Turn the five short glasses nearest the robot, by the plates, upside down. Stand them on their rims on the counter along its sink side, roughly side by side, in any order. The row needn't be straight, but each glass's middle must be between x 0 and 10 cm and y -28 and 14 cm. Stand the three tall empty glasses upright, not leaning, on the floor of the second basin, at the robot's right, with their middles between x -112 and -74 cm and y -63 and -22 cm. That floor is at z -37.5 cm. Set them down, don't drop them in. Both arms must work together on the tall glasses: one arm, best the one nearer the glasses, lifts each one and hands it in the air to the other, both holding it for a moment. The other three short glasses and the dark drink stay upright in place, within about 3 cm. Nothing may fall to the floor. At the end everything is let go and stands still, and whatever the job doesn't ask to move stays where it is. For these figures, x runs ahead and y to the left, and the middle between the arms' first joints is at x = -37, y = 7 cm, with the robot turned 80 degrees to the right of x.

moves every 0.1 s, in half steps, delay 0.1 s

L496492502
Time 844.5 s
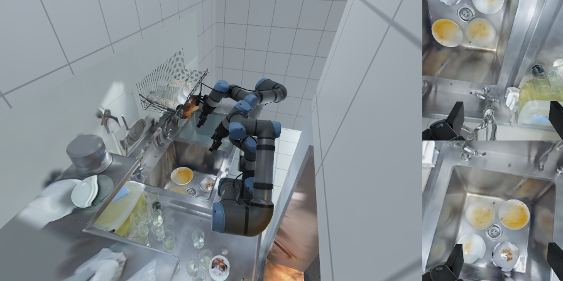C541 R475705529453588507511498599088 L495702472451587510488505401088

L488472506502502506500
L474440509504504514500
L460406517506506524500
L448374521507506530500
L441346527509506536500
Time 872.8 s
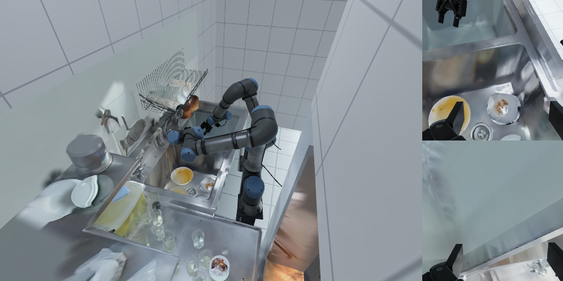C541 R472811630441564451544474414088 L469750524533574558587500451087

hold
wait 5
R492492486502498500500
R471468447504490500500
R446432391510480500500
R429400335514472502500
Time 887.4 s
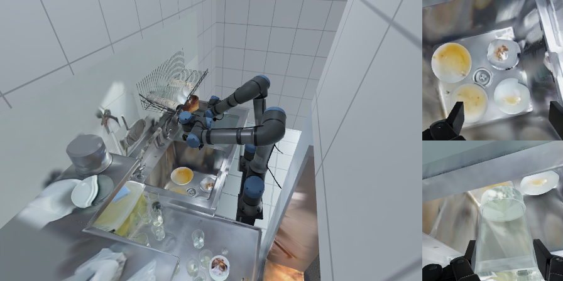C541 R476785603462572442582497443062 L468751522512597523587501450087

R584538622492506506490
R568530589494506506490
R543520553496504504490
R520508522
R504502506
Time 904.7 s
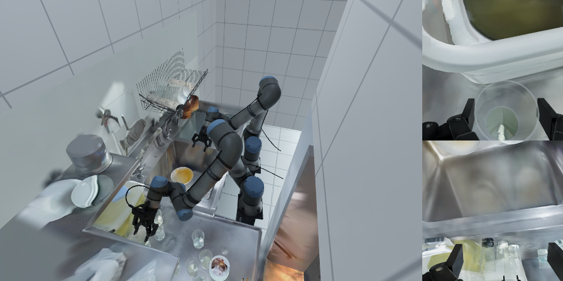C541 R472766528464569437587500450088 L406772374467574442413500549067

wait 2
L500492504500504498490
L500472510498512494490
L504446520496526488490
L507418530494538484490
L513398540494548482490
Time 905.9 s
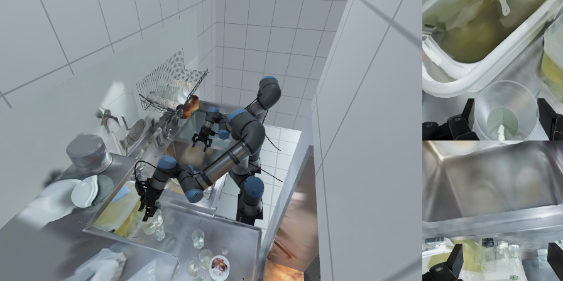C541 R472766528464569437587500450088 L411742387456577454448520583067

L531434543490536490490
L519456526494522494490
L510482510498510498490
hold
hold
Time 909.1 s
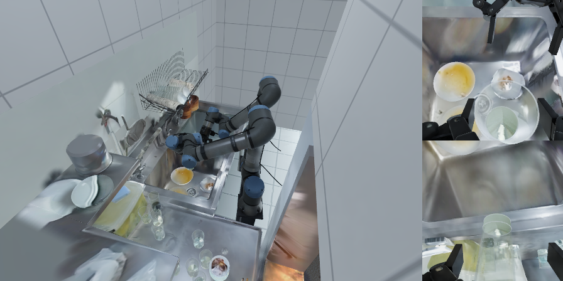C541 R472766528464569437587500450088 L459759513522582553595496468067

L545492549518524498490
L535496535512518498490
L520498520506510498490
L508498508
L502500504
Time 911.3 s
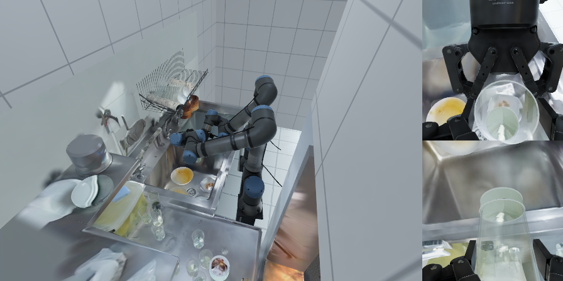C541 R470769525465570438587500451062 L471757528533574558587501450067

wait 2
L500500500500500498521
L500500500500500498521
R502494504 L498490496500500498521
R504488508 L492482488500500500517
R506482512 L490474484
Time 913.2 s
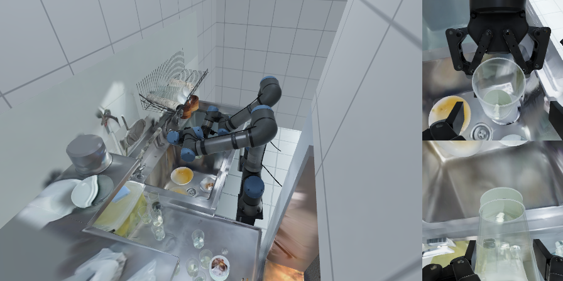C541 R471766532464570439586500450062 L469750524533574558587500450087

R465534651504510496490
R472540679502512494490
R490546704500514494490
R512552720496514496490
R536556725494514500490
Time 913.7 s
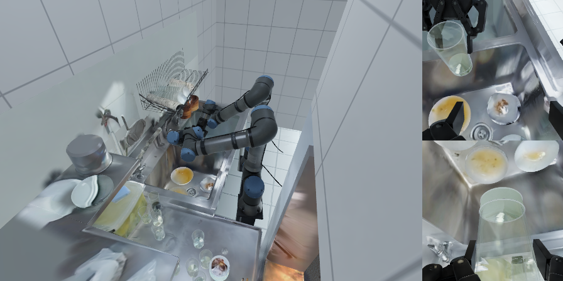C541 R465774570462573443582498442062 L469750524533574558587500450087

R556556719492516502490
R574556704490516504490
R582552680490516506490
R583544648492512506490
R570534607494510506490
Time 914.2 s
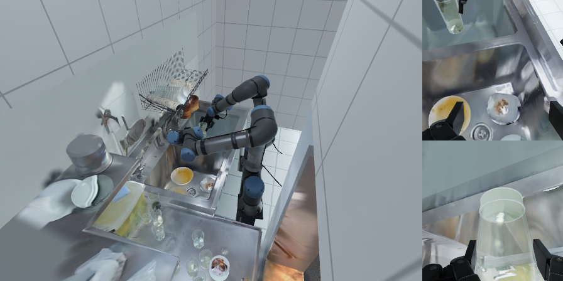C541 R479786617453568444574495433062 L469750524533574558587500450087

R547522565496506504490
R521512526
R506504506
hold
hold
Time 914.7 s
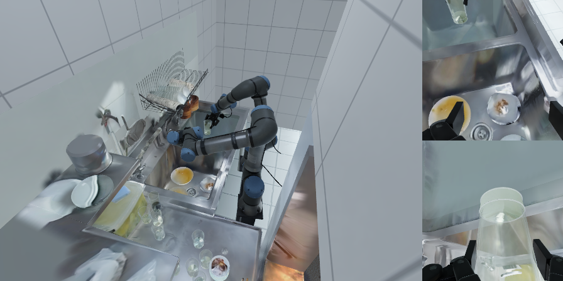C541 R487790628449566444572496430062 L469750524533574558587500450087

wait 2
R500512506502498500490
R498544520504494500490
R499594538506486498490
R501644552506478498490
R509686556506470498490
R519718552506466498490
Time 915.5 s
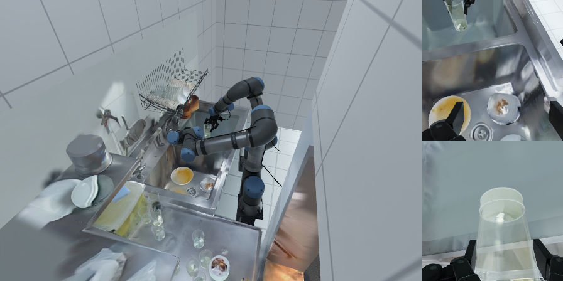C541 R487809635456568442578497438062 L469750524533574558587500450087

R531736539506462498490
R542740525504462500490
R550730507502464502490
R552704495500470502490
R546660489498476502490
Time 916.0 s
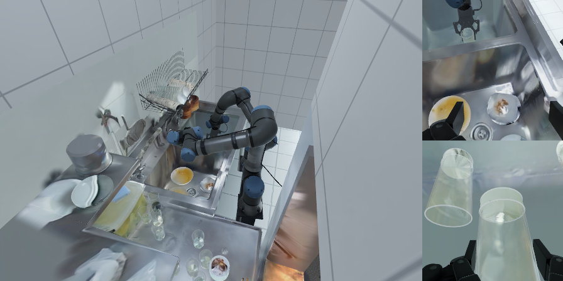C541 R495861642474570434593499462062 L469750524533574558587500450087

R530600491498484502490
R514544494500492500490
R504510498
hold
hold
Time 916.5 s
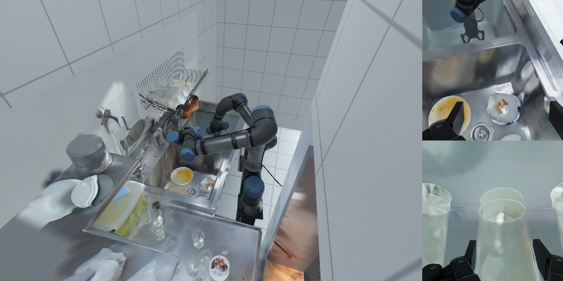C541 R501878640480570431596500471062 L469750524533574558587500450087

hold
R498506498
R498514498498500502490
R498520498
R500520500
R502514500
R500510500
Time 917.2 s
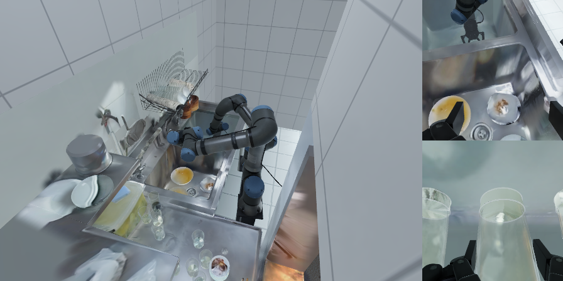C541 R500881640479569431596500471062 L469750524533574558587500450087

R502506498500500500527
R500506500500500500527
R500504500500500500527
R502504498500500500519
R502502498500500500506
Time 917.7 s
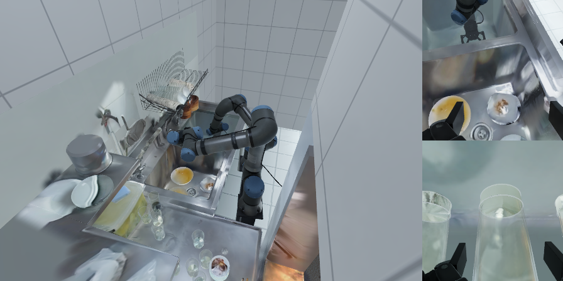C541 R500882641479569431596500471085 L469750524533574558587500450087

hold
R502490502
R502478504
R502468508
R502466508
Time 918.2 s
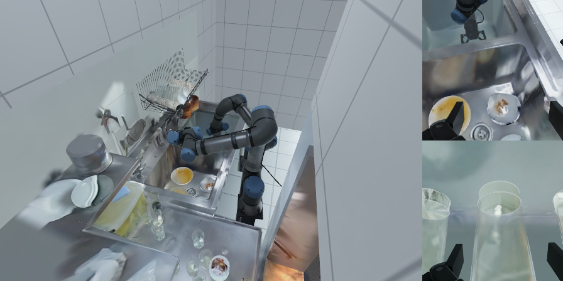C541 R500880640479569430596500471088 L469750524533574558587500450087

R502468508
R502468508
R502468510
R504466508
R502478506
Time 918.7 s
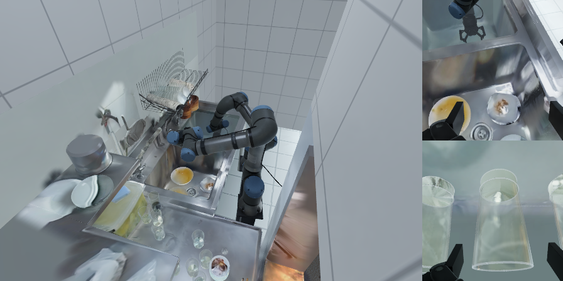C541 R501874642479569430596500471088 L469750524533574558587500450087

R500488502
R500498502
hold
L496504492498498500500
L481510468492488498500
L461522431486474496500
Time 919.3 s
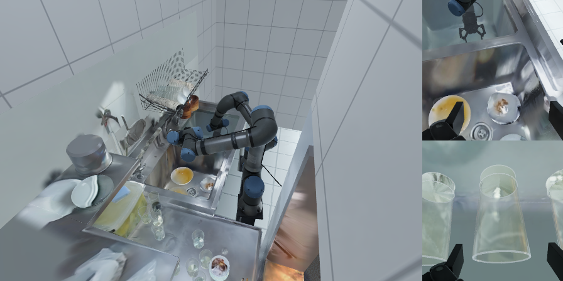C541 R501872642479569430596500471088 L468751523532575558587500451087

L446534391478460492500
L439544355472446489500
L435550323466434487500
L442554295464424485500
L455556271462416483500
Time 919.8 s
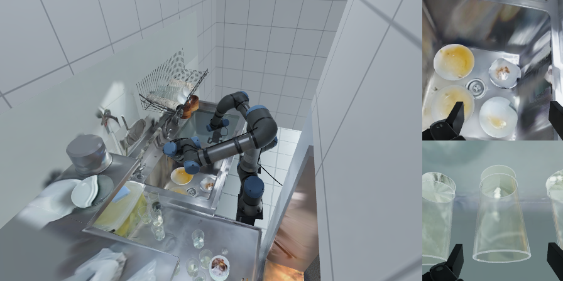C541 R501871643479569431596500471088 L455759492517584552599487490087

L473554253462408481500
L497552246462404481500
L521548244464400481500
L547544253464400481500
L567536267466400483500
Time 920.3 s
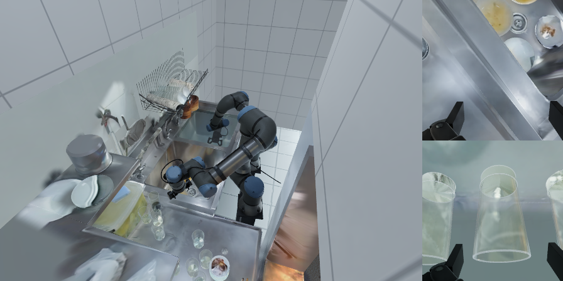C541 R501871643479569431596500471088 L453771436499596529575482564087

L584530290470406483500
L592524318474414485500
L593520348478424488500
L584514382480436492500
L568510413486452494500
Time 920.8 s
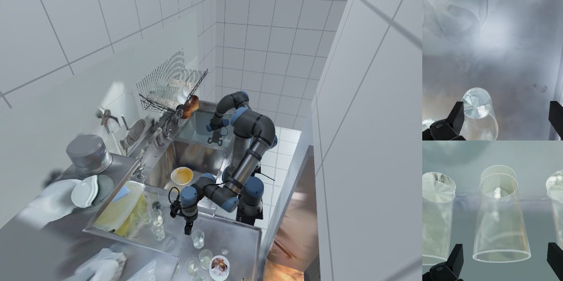C541 R501871643479569431596500471088 L472777392498600506514495599087

L543506451492472496500
L518504480496488498500
L504502498
L500502500
hold
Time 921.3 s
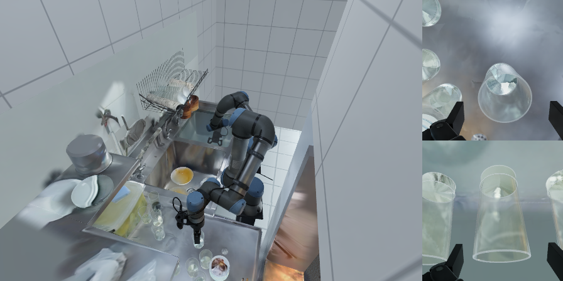C541 R501871643479569431596500471088 L479778383500600500496500600087

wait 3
R498494500502500500500
R492476498508498506500
R486450494518494512500
R478424488528490519500
R476402482534486525500
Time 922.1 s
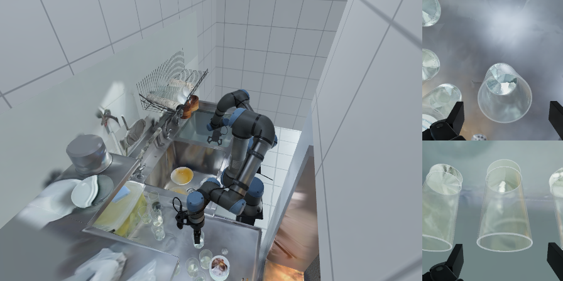C541 R499866642477573435596507474088 L479778383500600500496500600087

R477384472539484529500
R481370460543480533500
R485360448547480533500
R495358438549480535500
R503360428547480535500
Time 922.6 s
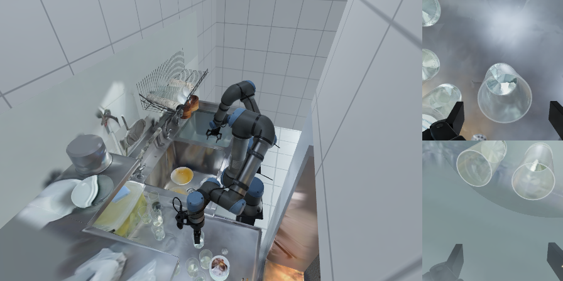C541 R495841636467583455594533492088 L479778383500600500496500600087

R512368422545480535500
R518380422543482531500
R523398424539484529500
R525418434532488523500
R521440446524490516500
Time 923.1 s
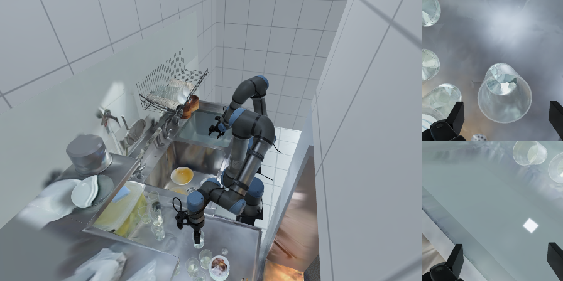C541 R499810617448583482580555523088 L479778383500600500496500600087

R513462466514494510500
R504484484506496504500
R500498496
hold
hold
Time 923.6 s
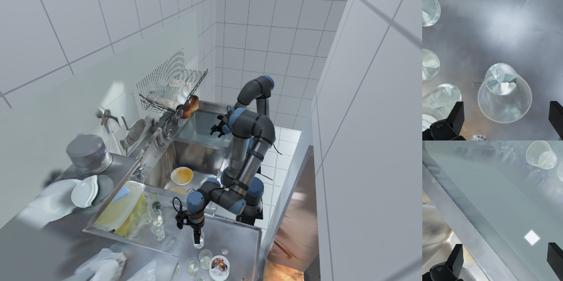C541 R501803612443581487575558531088 L479778383500600500496500600087

hold
R492500496502498502500
R470496491506490504500
R438488483514480510500
R403480470520470514500
R373472451528460521500
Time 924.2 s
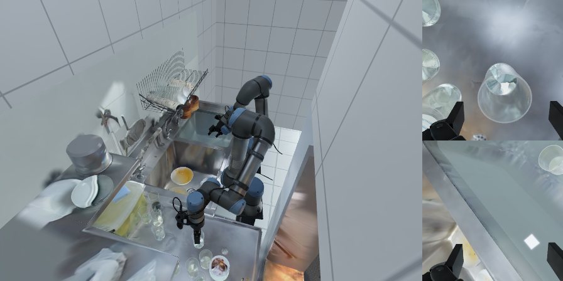C541 R496802611441580487572559537088 L479778383500600500496500600087

R347464427531452527500
R332456399533446533500
R325448367533442539500
R325440333535436545500
R336434299533434551500
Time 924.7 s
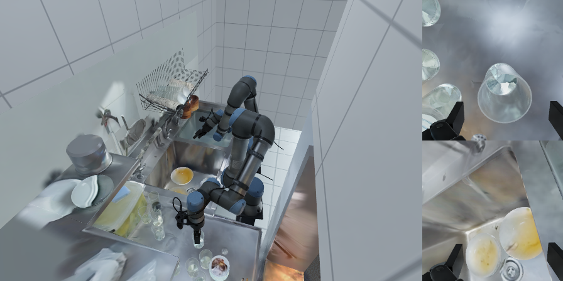C541 R458791589429567479531557576088 L479778383500600500496500600087

R357430269531434555500
R387428244525434557500
R419426228521436558500
R455426223517438558500
R491430228511442558500
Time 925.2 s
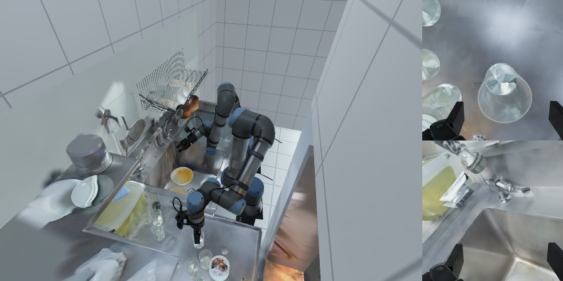C541 R430774533422539451464537586088 L479778383500600500496500600087

R523434240507446556500
R547440263501450550500
R562448291497456546500
R569458327495462538500
R567468361495470532500
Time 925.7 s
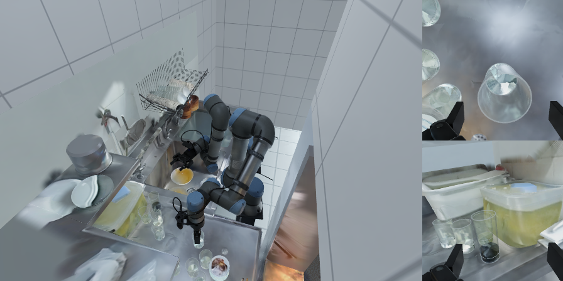C541 R437759478437510423423510563088 L479778383500600500496500600087

R554476401496478522500
R535486441496488514500
R516496476498494506500
R504500494
hold
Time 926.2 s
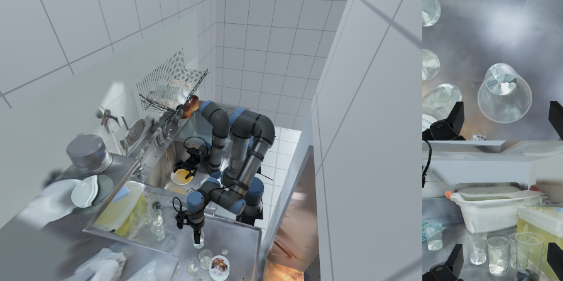C541 R446755461447500415415500553088 L479778383500600500496500600087

hold
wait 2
L500508500
L500518500
L500526500
L500526500
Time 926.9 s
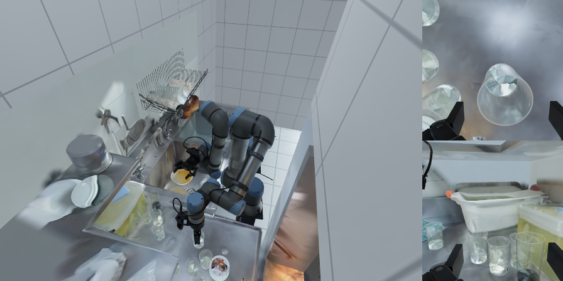C541 R446755461448500415415500552088 L479779383500600500496500600087

L500524500
L500522500
L500516500
L500514500
L500514500
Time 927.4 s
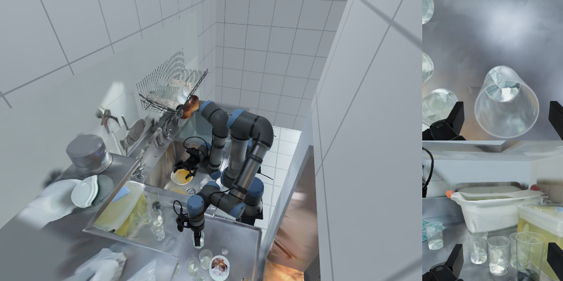C541 R446755461448500415415500552088 L479785383500600500496500600087

L500516502
L500510500
L500506500502500498460
L500502500502500498460
L500500500500500500460
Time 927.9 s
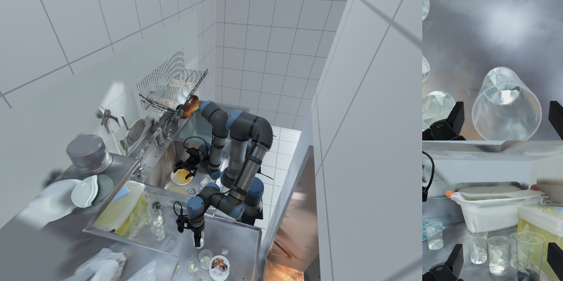C541 R446755461448500415415500552088 L479787383500600500496500600080

L500498498498500500460
L500498498498500500460
L500500498500500500460
L498488500500500500460
L500476500
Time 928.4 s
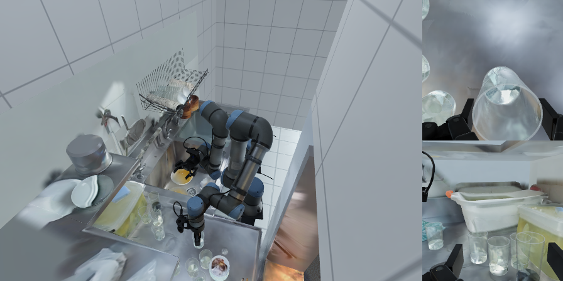C541 R446755461448500415415500552088 L479787383501600500496500600068

L500466498
L500466498
L500478498
L500490500
hold
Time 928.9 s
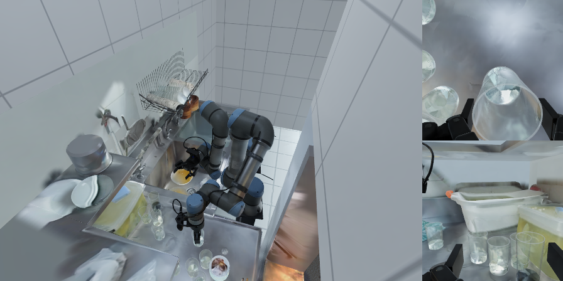C541 R446755461448500415415500552088 L479782383501600500496500600068

hold
L492496506
L465484525
L431468559
L400454594
L383444630
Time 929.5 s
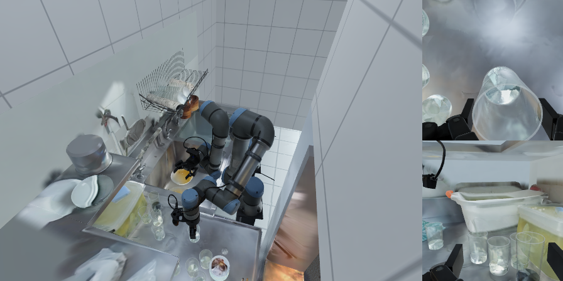C541 R446755461448500415415500552088 L471778390501600500496500600068

L379434660
L388430684
L408428696
L430434695
L452442679
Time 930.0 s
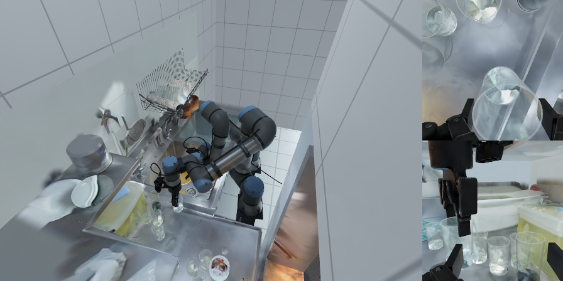C541 R446755461448500415415500552088 L446763428501600500496500600068

L471456643
L486470592
L495488540
L500498510
hold
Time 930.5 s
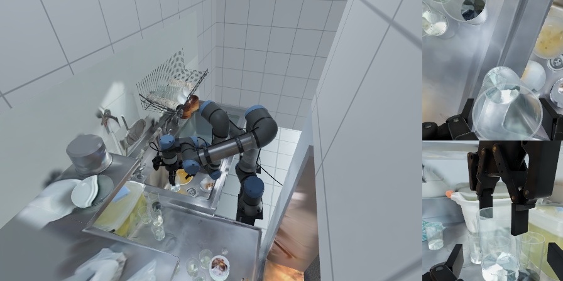C541 R446755461448500415415500552088 L441755453501600500496500600068

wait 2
R496508492 L506502510
R492514486 L512502518500500502490
R490520480 L516500524
R490518478 L516498524
R490520478 L515498526
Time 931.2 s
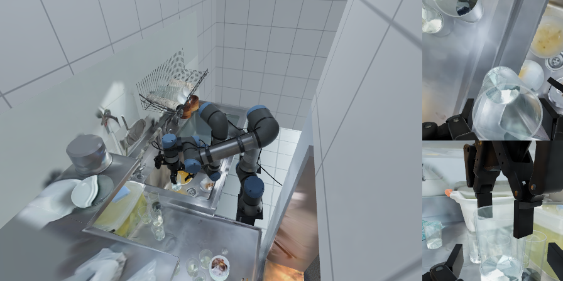C541 R445758458448500415415500552088 L443755456500600500496500600068

R490518478 L517500526
R494512486500500500460 L512500516
R496504492500500500460 L506500506
R500500498500500500460
R500500498500500500460
